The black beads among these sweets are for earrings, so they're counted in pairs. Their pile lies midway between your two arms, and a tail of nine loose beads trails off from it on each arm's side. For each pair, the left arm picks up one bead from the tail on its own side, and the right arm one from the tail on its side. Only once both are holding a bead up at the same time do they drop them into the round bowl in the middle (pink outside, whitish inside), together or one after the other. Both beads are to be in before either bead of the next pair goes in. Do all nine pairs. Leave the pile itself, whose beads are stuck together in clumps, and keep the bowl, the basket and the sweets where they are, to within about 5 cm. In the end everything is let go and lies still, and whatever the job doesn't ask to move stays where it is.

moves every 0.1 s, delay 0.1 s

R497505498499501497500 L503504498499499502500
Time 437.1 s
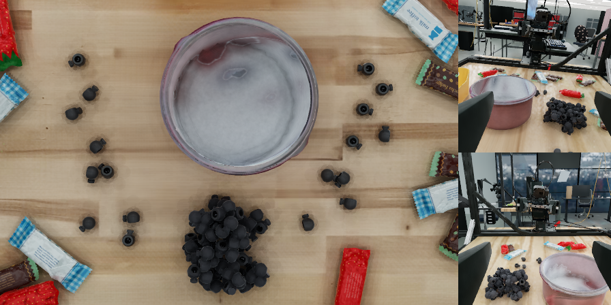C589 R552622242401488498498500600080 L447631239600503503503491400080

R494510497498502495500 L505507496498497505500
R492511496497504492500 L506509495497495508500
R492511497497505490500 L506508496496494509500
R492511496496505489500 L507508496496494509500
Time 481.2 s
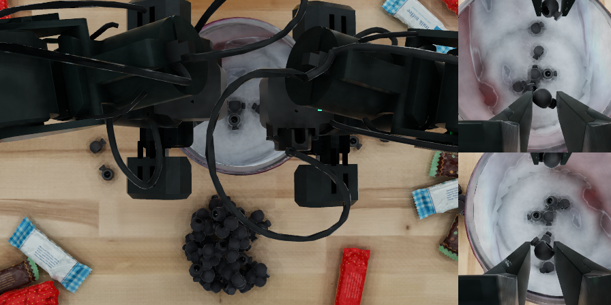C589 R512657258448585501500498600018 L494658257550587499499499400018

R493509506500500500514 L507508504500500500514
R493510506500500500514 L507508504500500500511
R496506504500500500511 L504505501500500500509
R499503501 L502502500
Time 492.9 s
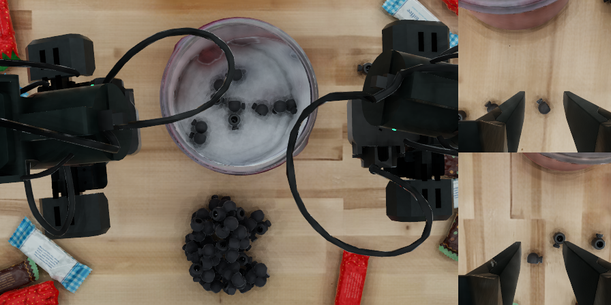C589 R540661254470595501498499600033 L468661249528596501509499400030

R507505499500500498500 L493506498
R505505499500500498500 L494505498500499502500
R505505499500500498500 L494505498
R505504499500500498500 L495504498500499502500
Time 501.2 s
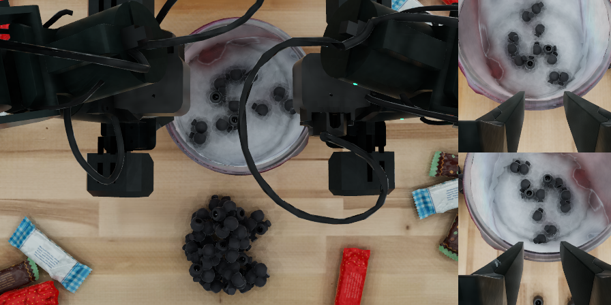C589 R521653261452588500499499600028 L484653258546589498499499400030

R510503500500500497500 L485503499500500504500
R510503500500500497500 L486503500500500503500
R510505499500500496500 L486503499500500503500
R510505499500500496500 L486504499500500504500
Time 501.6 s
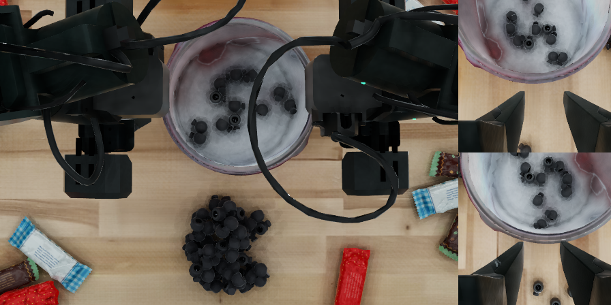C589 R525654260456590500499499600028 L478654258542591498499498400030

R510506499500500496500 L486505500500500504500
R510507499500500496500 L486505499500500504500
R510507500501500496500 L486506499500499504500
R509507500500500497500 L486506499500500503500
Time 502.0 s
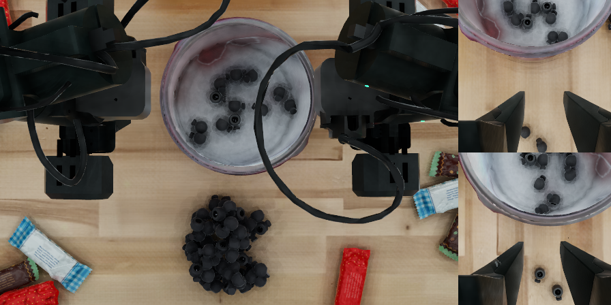C589 R529656260461592500499499600028 L473655257537593498499498400030

R509506499500500497500 L486507500500500503500
R509507499500500496500 L487507500500500504500
R509507499500500496500 L488507499500500504500
R509507500500500496500 L487507499500500503500
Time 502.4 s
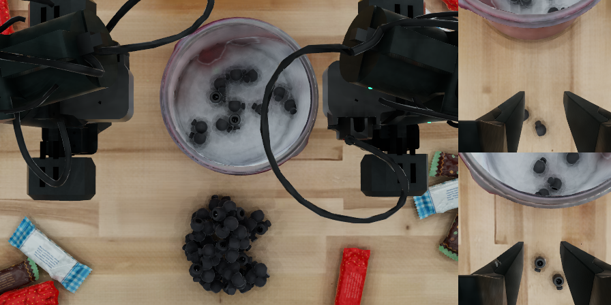C589 R533658260465594501499499600028 L467658257532595498499498400030

R508508500500500496500 L487507499500500503500
R507508500500500497500 L488507500500500503500
R505505500 L492505500
R504505500500500498500 L493505500501500502500
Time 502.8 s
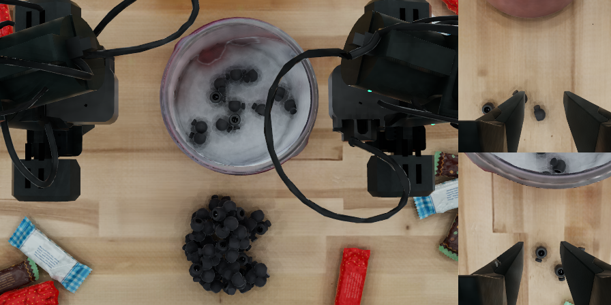C589 R536661260470595500499499600028 L463660257528596498499498400030

R505505500500500497500 L492505500501500503500
R505505499 L493505500
R505505500500500498500 L493505499500500502500
R504505500501500498500 L493505499
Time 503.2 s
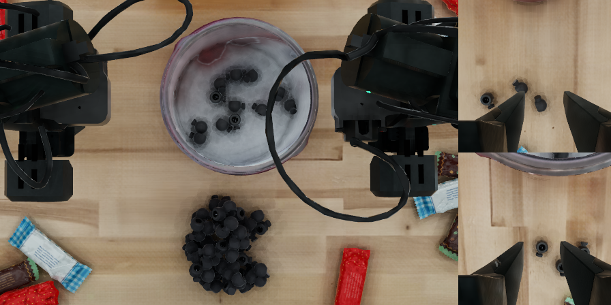C589 R537663260472596500499499600028 L460662257525597499499499400030

R504505500501499498500 L494505500500500502500
R504505500500500497500 L495504500
R504504500 L495504500
R503503500 L495504500500500501500
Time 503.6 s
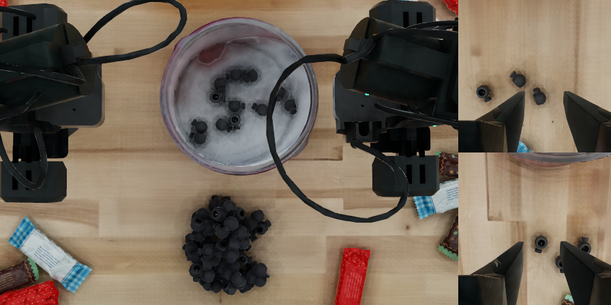C589 R539664260475597501499498600028 L457664256523597498499499400030

R503503500 L496504500
R502503500500500499500 L497503500500500501500
R503503500 L496503500
R502502500 L497503499
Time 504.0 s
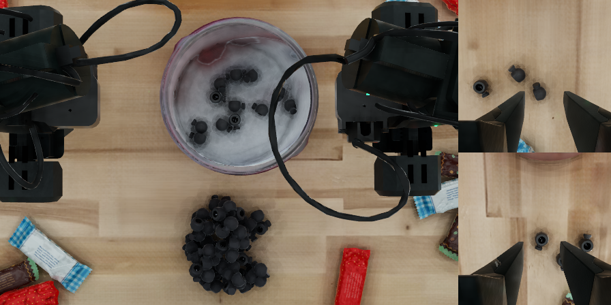C589 R539665260476597501499499600028 L456665256522598498499498400030

R502503499 L497503500
R503503500 L497503500500500501500
R503503500500500499500 L496504500
R502503500 L497504500
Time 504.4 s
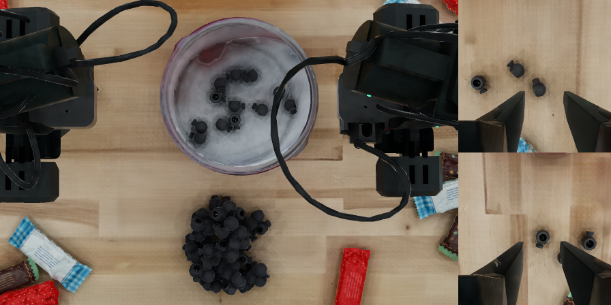C589 R540666260477597501499499600028 L455666256521598498499498400030

R502503500 L496504500
R503503500 L497503500
R502502500 L498502500
hold
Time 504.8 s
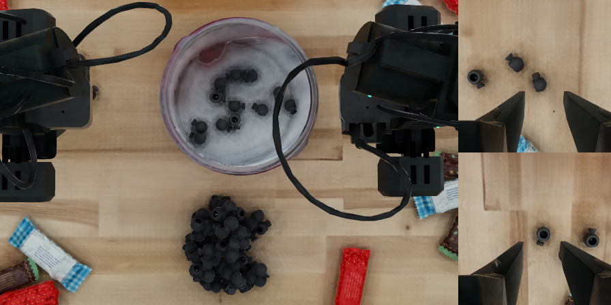C589 R541668260477597501499499600028 L453668256521598498499498400030

hold
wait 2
R499505501 L501505500
R499510502 L501511502
R498513502 L503513502
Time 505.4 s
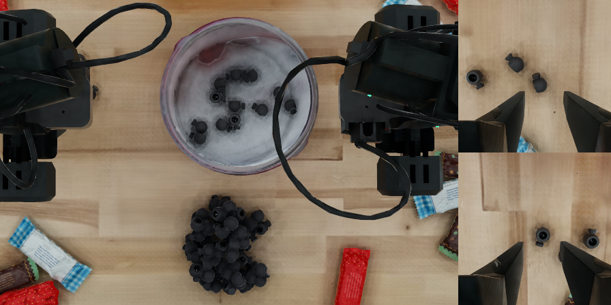C589 R541669260477597501499499600028 L453669256521598498499498400030

R498514502 L503513501
R498513501 L503511500
R498511500 L503511501
R498508500 L502508500
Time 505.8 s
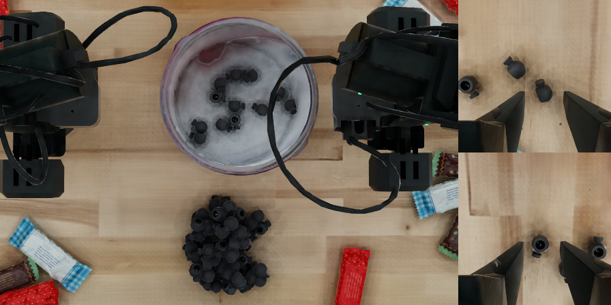C589 R540674261477597501499499600028 L454674257521598498499498400030

R499506500 L501506500
R499503500500499499472 L501503500500500501470
R500502500500499499472 L500502500500500501470
R500501500500500500484 L500500500500500500482
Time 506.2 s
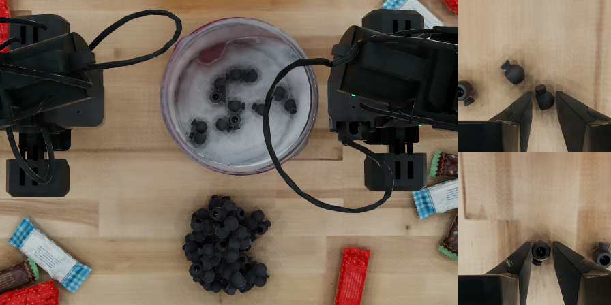C589 R540676261478598501499499600015 L455676257520598498499498400016

R500500500500500500488 L500500500500500500487
R500494500500500502488 L503492500500500498488
R500488500500500504488 L506484500500500496488
R499478500500500508490 L517474501500500492490
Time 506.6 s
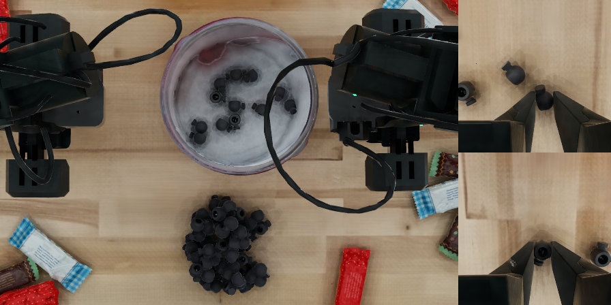C589 R540674261476597501499499600013 L455674257522598499499499400014

R499471499500500510490 L526468501500500490490
R491467500500500510490 L536464501500500489490
R484468500500500510490 L541464502500500489490
R484478500500500508490 L530476502500500493490
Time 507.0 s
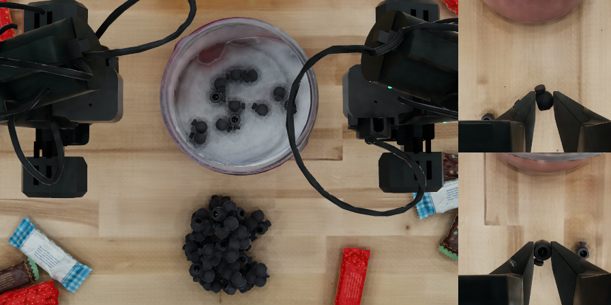C589 R537663261464593501499498600013 L467662258534594499499499400014

R490488500500500505490 L518486501499500496490
R492493500 L511492500499500498490
R492493500499500503490 L512491500500500497490
R492494501 L511492500500500497490
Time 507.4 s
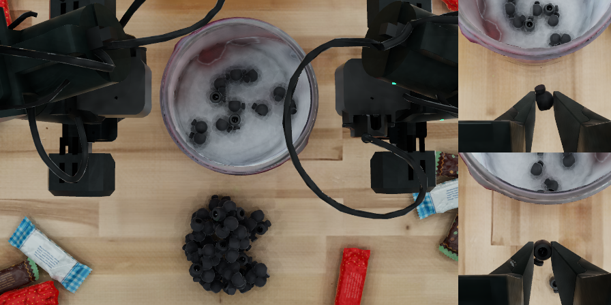C589 R533658261458591501499498600013 L475656258540592498499499400014

R493495500500500502490 L509494500
R494495500500500502490 L509494500500500498490
R495497500 L508494500
R495496500500500502490 L507495500500500498490
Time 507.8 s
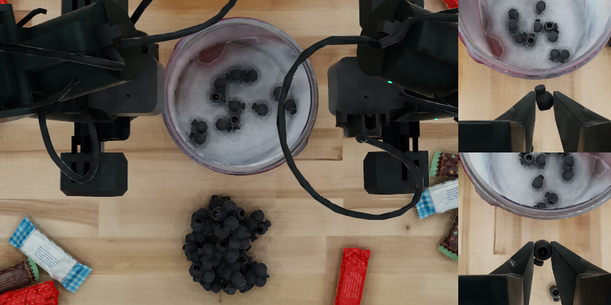C589 R530656261455589501498498600013 L479654258543590499499499400014

R497497499 L505497500
R488491500500501505490 L513491501500500495490
R477484500500501509490 L523483501500500491490
R482487500500500506490 L518487501500500493490
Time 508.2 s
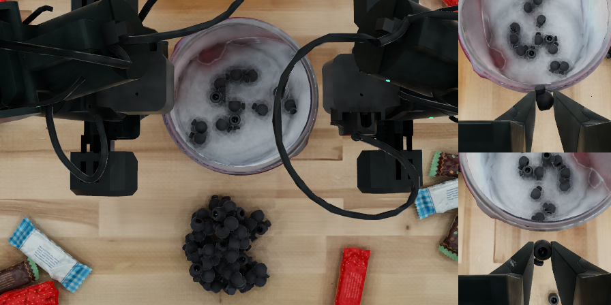C589 R526653261451587501499498600013 L483651259547588499499499400014

R494496501 L507496500
hold
hold
hold
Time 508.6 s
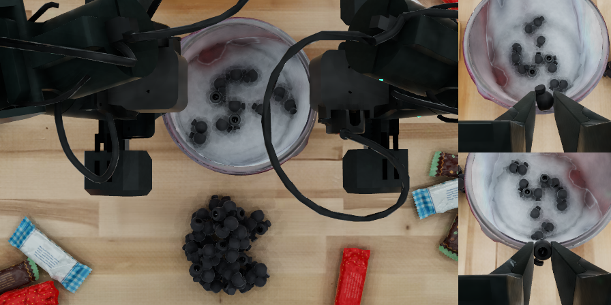C589 R523651261448585501500498600013 L486649259551586499499499400014

hold
R495501500 L504503500
R489502500 L507507500
R486503500 L510509500
R487504501 L510509501
R488507501 L510510500
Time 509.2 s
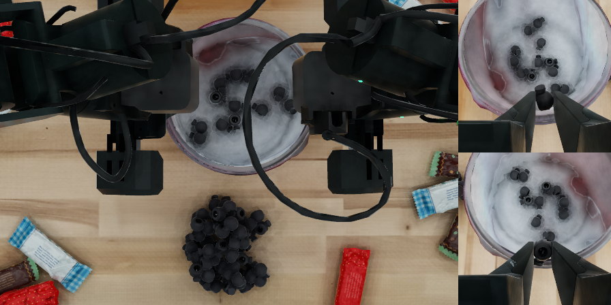C589 R519652261448585501499499600013 L489652259551586498499499400014

R488507501 L510509500
R488508501 L510509500
R489508500 L510509501
R489508500 L510509501
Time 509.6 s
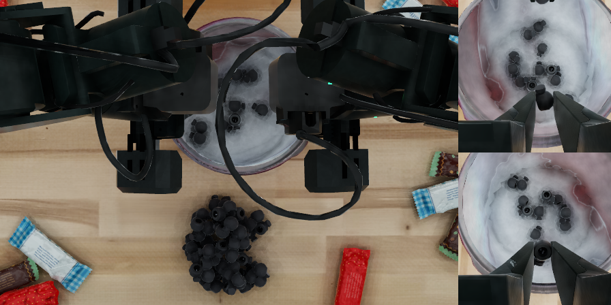C589 R514656261448585501499499600013 L492656259550586498499499400014

R490509500 L509510500
R491510501500500500517 L509510500500500500518
R491510501500500501517 L509511500500500500518
R494506500500500500514 L505506501500500500515
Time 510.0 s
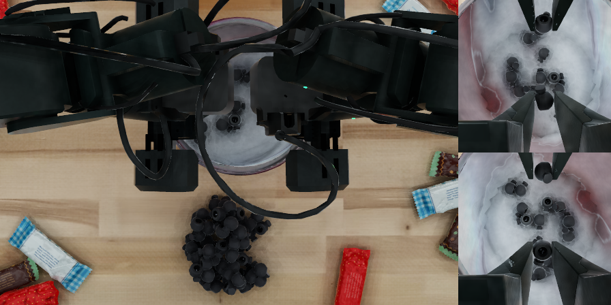C589 R511659261448585501499499600021 L496660259550586498499499400022

R498503500 L501503501
R505493501 L495493501
R510487501 L490486500
R518483502500501499500 L482482501500499501500
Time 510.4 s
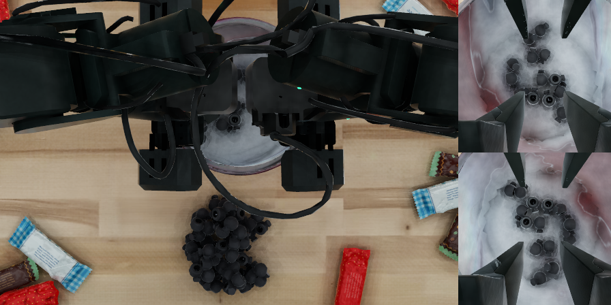C589 R511659261448585501499499600028 L496659259550586499499499400030

R524483503 L476483501
R521489502500501498500 L478489502500498502500
R516495501500501497500 L484495501500498503500
R514499501500501497500 L487498501499498503500
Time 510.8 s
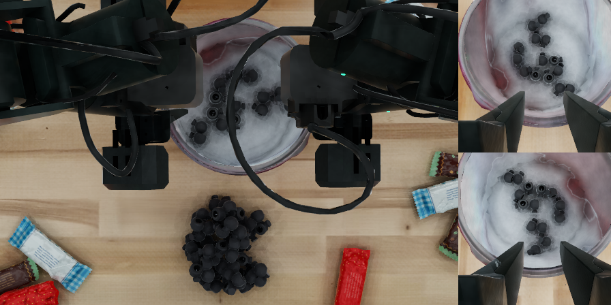C589 R518653262450586501500499600028 L488654260549587499501499400030

R514499502500502497500 L486500501499497504500
R514501502500502496500 L486502501499497504500
R514502502499502496500 L486502501499497504500
R513503502499502496500 L486503501500497504500
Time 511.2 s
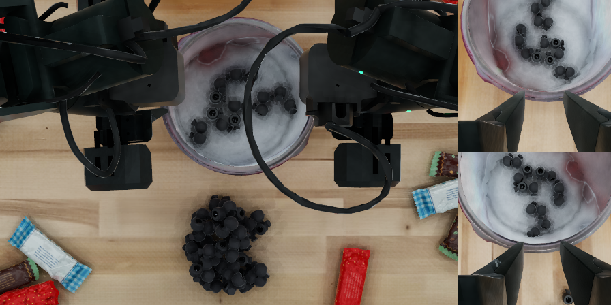C589 R524653263454589502502499600028 L482653260544590500504498400030

R513504502500502496500 L487503501500497504500
R513505501500501496500 L487505501500497504500
R513505501500501496500 L487505501500497504500
R513506501500502496500 L487506501500497504500
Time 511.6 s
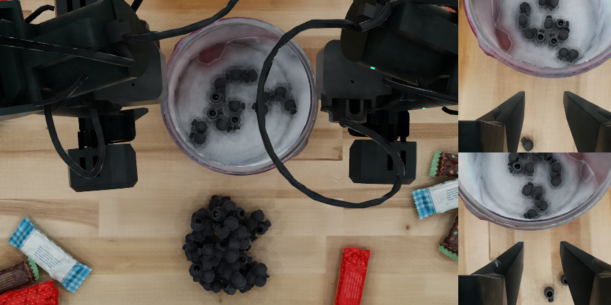C589 R529654263459591502504499600028 L477655260539592501508498400030

R513506501500502496500 L488506501499496503500
R512507502500502496500 L487507501499496503500
R512507502500502496500 L488506501500497504500
R511508502500502496500 L488507501500497504500
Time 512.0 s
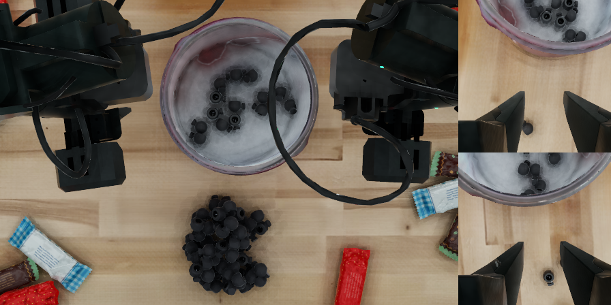C589 R533657264464593503505499600028 L472657260534594503513498401030

R511508502500502496500 L488508501499497504500
R511508501499502496500 L488509501499497504500
R511508501499502496500 L490507501500497504500
R508505501 L493505501
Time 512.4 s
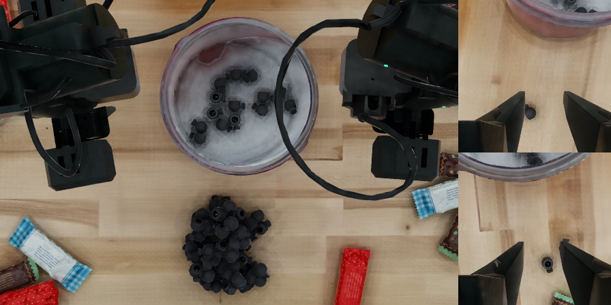C589 R538660264469595503508499600028 L468660261529596503517498402030

R506504501 L493505500500498502500
R507505501500501498500 L493506500499498502500
R507506501 L493506500
R506505501500501497500 L494505501500499502500
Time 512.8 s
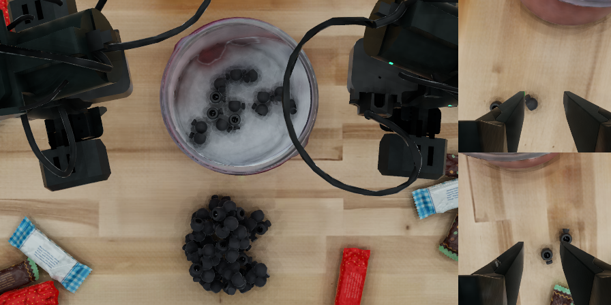C589 R541661265471596503509499600028 L465662261526597504520499402030

R506505501 L494505501500498502500
R505505500500501498500 L495505501500498502500
R505505501 L495505500500499502500
R504504501500501498500 L496504500500499502500
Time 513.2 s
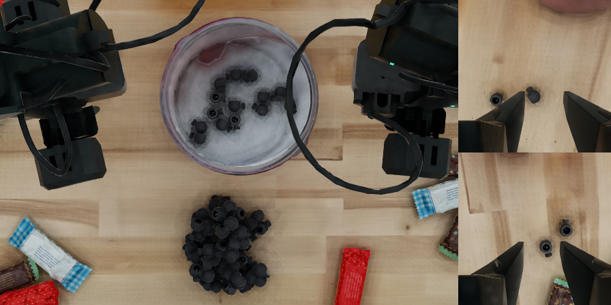C589 R543663265474597503510499600028 L463664261523597504522499402030

R504504500 L495504500
R504504501 L496504500
R504504500500501499500 L496504500500499501500
R504503500 L497503501
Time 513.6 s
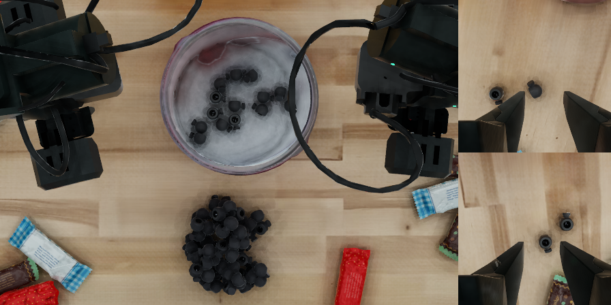C589 R544665265476597503511499599028 L461665261522598504523499403030

R502502500 L497502501
R503503500 L497503500499499501500
R503503501500500499500 L497504499
R503504501 L497503500
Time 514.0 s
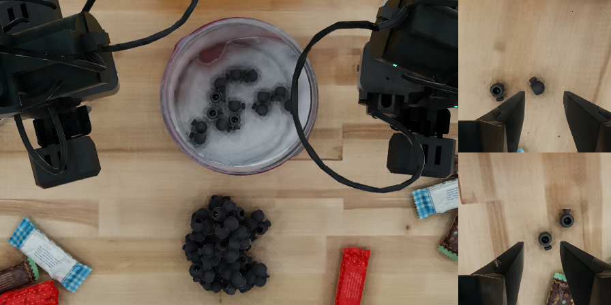C589 R545666265477597504511499599028 L460666261520598504524499403030

R503503501 L497504500
R504505500 L497504500
R503503500 L497503500
R502501500 L498502500
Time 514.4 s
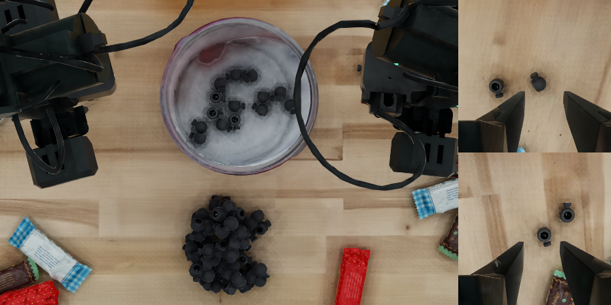C589 R547667265478597504511499599028 L459668261520598504525499403030

hold
hold
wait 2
R500506502 L502504502
R499511503 L502510503
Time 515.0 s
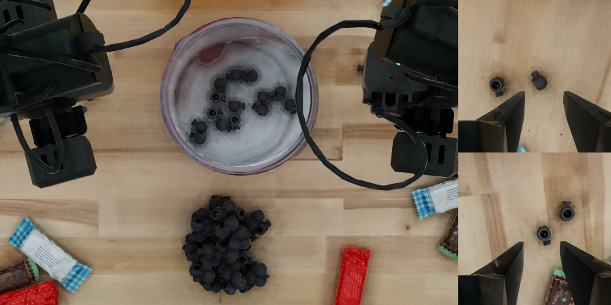C589 R547668265478597504511499599028 L458668261520598504525499403030

R498513503 L502513503500499501500
R497512502 L503513501
R497512501 L503512501
R497511501 L503512500
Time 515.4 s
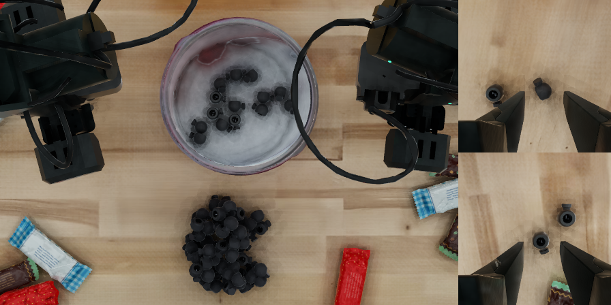C589 R546672266478597504512499599028 L459673262519598504525499403030

R498508500 L502509501
R498505500 L501506500
R500504500500501499472 L500503500500500500470
R500503500500501499472 L500502500500500500470
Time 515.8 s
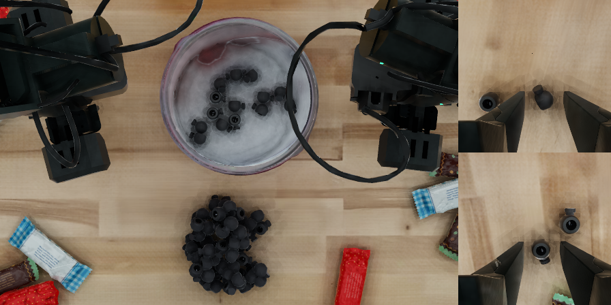C589 R546675266478597504511499599022 L460676262519598504525499403024

R500501500500500500484 L500501500500500500482
R500500500500500500488 L500501500500500500489
R499494500500499502488 L500492500501502498489
R498487500500499504488 L500484500501503496489
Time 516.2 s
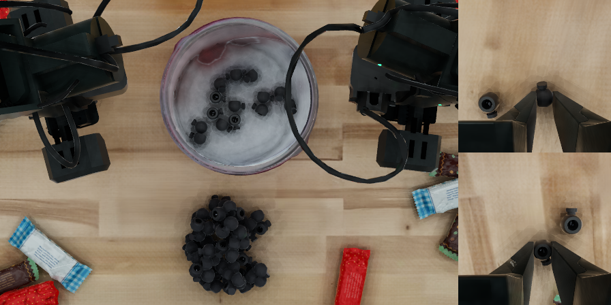C589 R546676266478597504512499599013 L460676262520598504525499403012

R492477499501497507490 L511473499501506493490
R485470497501496510490 L520466498501507491490
R477468497501495511490 L532463497501508489490
R472469496500495511490 L539466496501509489490
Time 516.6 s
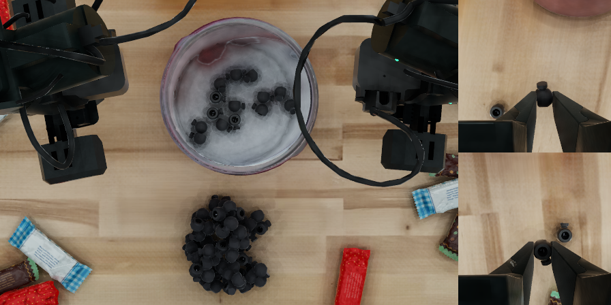C589 R541667266468595504508499600013 L466665262530595504517498401012

R468470496501496511490 L543468496501509489490
R467472496501496511490 L543469496501508490490
R469476495500496510490 L537474496501508490490
R471479496500496510490 L531479497502508490490
